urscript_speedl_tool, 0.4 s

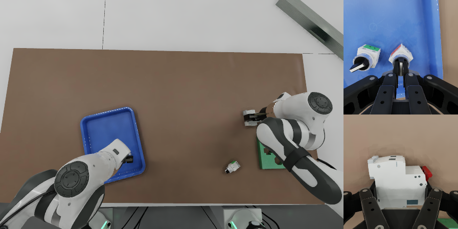R 430 738 94, 0 100 0, 100 0 5, 66. L -202 676 -87, 1 100 0, 100 -1 3, 10. Camera 751, 2 99 15, 100 -2 0

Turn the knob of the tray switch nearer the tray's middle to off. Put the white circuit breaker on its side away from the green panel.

speedl(in_tool([-0.022, -0.088, -0.043, -0.01, 0.01, -0.94]), a=5) # right
rq_move(180) # right
speedl(in_tool([-0.003, 0.000, 0.005, -0.01, -0.01, 1.06]), a=5) # left
rq_move(227) # left
